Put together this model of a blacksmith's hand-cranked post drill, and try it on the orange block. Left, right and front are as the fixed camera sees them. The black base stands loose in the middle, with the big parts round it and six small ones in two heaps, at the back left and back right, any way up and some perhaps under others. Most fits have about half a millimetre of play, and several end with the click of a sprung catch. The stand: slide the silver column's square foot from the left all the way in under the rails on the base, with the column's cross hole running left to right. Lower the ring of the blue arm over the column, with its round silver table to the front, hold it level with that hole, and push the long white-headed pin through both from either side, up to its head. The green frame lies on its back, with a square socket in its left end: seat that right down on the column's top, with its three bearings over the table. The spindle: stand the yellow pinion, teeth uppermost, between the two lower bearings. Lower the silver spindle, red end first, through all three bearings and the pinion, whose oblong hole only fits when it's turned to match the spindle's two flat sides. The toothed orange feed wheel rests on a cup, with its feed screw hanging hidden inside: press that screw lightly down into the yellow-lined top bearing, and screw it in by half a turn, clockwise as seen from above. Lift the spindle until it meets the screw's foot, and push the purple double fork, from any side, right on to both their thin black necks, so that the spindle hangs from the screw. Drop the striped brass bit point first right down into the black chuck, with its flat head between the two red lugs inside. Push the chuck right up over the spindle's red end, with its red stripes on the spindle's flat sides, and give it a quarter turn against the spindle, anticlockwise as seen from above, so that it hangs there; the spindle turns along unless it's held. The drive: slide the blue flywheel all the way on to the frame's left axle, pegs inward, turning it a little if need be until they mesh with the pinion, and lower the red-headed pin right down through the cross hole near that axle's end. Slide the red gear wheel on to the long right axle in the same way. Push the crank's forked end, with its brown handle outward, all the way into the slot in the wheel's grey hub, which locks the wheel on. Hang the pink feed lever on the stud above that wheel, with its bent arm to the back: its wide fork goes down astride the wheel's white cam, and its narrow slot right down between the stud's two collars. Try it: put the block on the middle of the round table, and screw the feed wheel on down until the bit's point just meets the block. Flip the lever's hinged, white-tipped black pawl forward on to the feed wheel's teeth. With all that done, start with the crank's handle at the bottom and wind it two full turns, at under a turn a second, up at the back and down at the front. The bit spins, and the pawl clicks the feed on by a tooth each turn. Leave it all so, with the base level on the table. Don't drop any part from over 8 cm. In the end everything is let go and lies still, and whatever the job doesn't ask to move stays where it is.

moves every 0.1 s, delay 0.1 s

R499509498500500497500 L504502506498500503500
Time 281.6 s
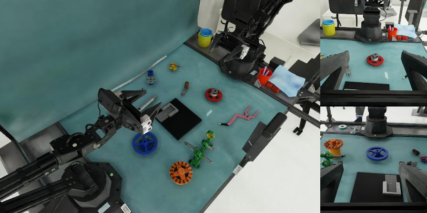C554 R554643414431512429428497570067 L493633355573503568569495427066

R498517496500500493500 L508503511496499506500
R489521494499503489500 L512501514493499511489
R482521494497505486500 L513496515492500513489
R476521493496507485500 L513496515490500515493
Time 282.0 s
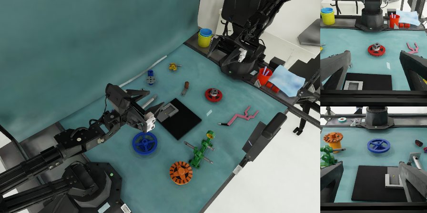C554 R552651412431520431430506571067 L497637359572518567569498427057

R472518492496508485500 L512496516489500515500
R470516492496509486500 L510498517488500516500
R470514492496509487500 L509498517488499515500
R468515495496510487500 L507500518488498514500
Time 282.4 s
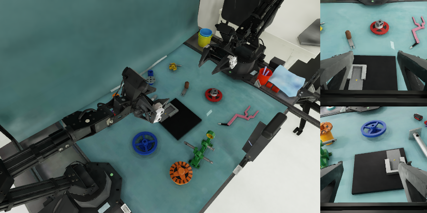C554 R544659410430531436438518577067 L501639364566541563569501427056

R467516496496511487500 L507501518488498514500
R466518501498511488500 L505502520488497513500
R465517504500511489500 L503504521489496512500
R475509504500508493500 L501499515493497507500
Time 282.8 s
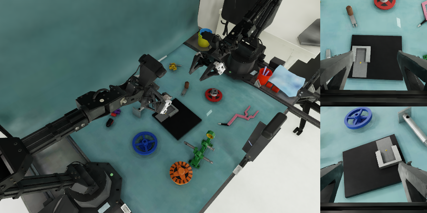C554 R534668410429543445453529583067 L503644370555563555570503428056

R477509510502508494500 L501501516493497507500
R476512515505508493500 L501503519492497509500
R479508514504507495500 L501501516494498507500
R482506521505507495500 L500502518494497507500
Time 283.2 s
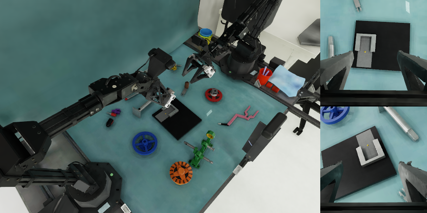C554 R527676415429555455465528589067 L504649376543576548571503430056

R484507527507506494500 L499505521492497509500
R486505526506506495500 L499503519493497507500
R487504529507506496500 L497505521493497507500
R488503532508505495500 L497507524493497508500
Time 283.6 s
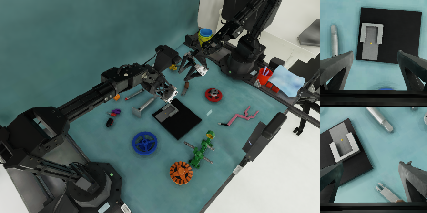C554 R524680423432564464473523593067 L504654381533585541573504432056

R490502531507505495500 L497506523493497507500
R491502533507506495500 L495507524493497508500
R492502536507506494500 L494509527492497508500
R493501534506506495500 L494508525493497507500
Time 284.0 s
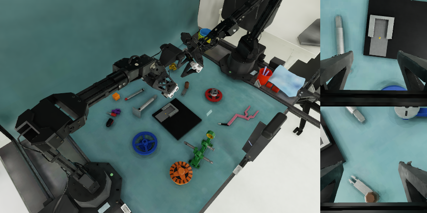C554 R522684435436573475480515597067 L503661389521593531574505433056

R494500536506506494500 L492509526493498508500
R495500537506506494500 L492509529493499508500
R495499534505506494500 L492507526493500507500
R495499536505507494500 L490507527493501508500
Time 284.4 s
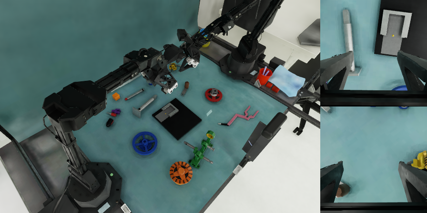C554 R522687448442581486488509599067 L500670397509598519574506433056

R496500535506506494500 L489506527492501508500
R496499533505506495500 L489504525493501507500
R496497528504505496500 L490498521495501506500
R496497523503504496500 L492494517497502504500
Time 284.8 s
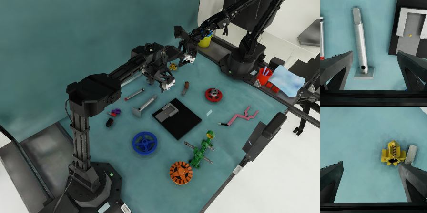C554 R523689460450586495496503600067 L497677405498600506572506431056

R496496519502504498500 L494491513498502503500
R496496516502504499500 L495490511499501502500
R496496513501503499500 L495489510500501502500
R496494508 L497486507
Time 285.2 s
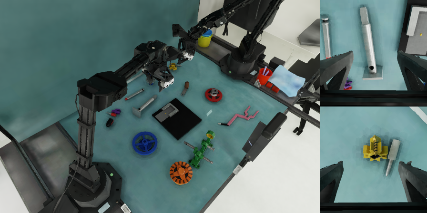C554 R523690466455589500499500600067 L495680409492600500570505429056

R496494507500502500500 L497485506501500500500
R497495507500503500500 L498485504500500500500
R497497508500503500500 L497487504500500501500
R498497508500504500500 L497487505500500501500
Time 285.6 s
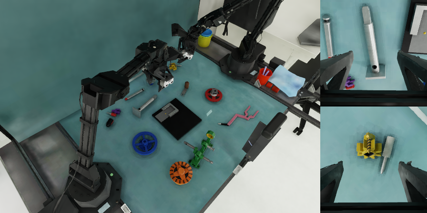C554 R524691468458591501502500600067 L494682410489599496569505428056

R497496507500503500500 L498486504
R496494505 L498484504
R495493503 L499483503503499498500
R495493502499502502500 L499482503503499498500
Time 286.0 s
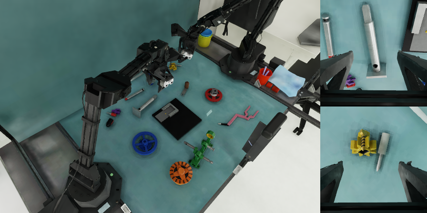C554 R525692470460592502504499600067 L494682410487599494569504427056

R495493501 L499483504503499498500
R495493502500501503500 L499483504503499498500
R496494501 L499486503503500498500
R497495501 L500487501503500498500
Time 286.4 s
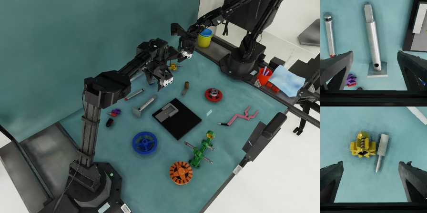C554 R524691470459591502504500600067 L493681410487599494569505428056

R497495500 L501489501
R498497500 L500493500
L501497500
L501497500
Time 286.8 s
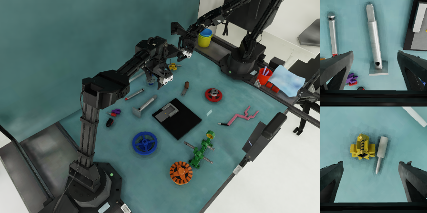C554 R524690470458591502505500600067 L493678411489599496569505428056

hold
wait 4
R501500499502495499500 L500501499
R501501499504491499500
R502501499507485498500
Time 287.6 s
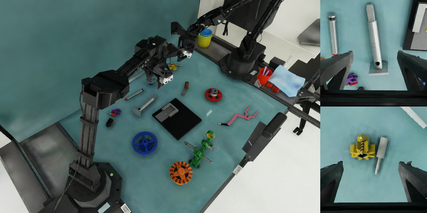C554 R524690470458591502500498600067 L493678411489599497569505428056

R502501498508482498500
R502501498509481497500
R502501498509481498500
R502501498509480498500
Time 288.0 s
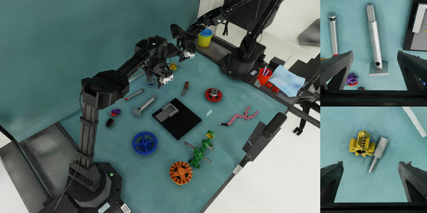C554 R524690471459591503481489597067 L493678411489599497569505428056

R502501498509480497500
R502502498509480497500
R502501498509480497500
R502502498509480497500
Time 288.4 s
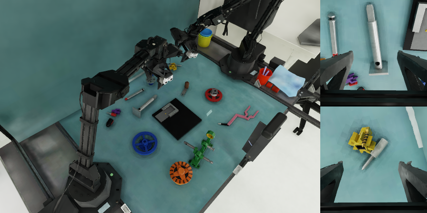C554 R524690471461592504454477586067 L493678411489599497569505428056

R502502498509480497500
R502502498509480497500
R502502498508480497500
R503503497508480496500
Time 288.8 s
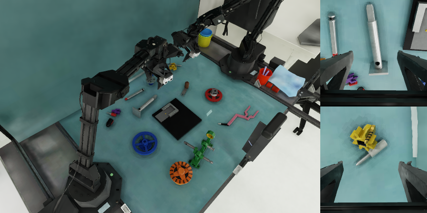C554 R525690471462592504437471572067 L493678411489599497569505428056

R503503498508480496500
R502503498508480497500
R503504498508480496500
R503504498508480496500
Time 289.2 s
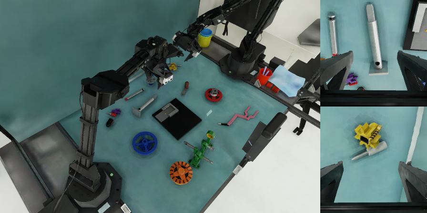C554 R525690471463593505419466547067 L493678411489599497569505428056

R503504498508480496500
R503504497508480496500
R503504497508479496500
R503504498508479495460
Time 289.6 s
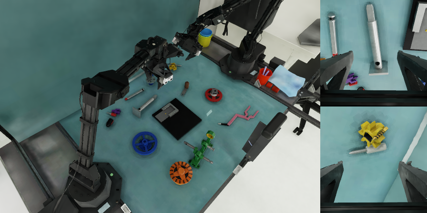C554 R525689471465593506409464522067 L493678411489599497569505428056

R503504499507480495460
R504505498507480495460
R503506498507480496478
R503505498507480496491
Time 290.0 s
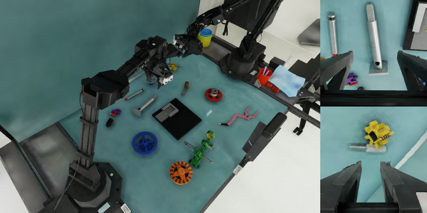C554 R525689471466594506406466498018 L493678411489599497569505428056

R504506498507480495500
R504506498507480495500
R504506498507480495500
R503505498507480495500
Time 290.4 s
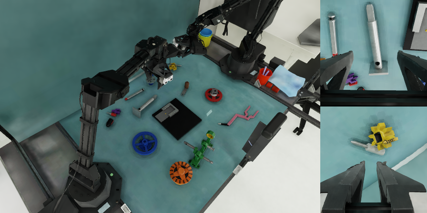C554 R526690471468594507410471469013 L493678411489599497569505428056

R504505498507480495500
R504505498507479495500
R504506498507479495500
R504506498507479495500 L496503495497498501500
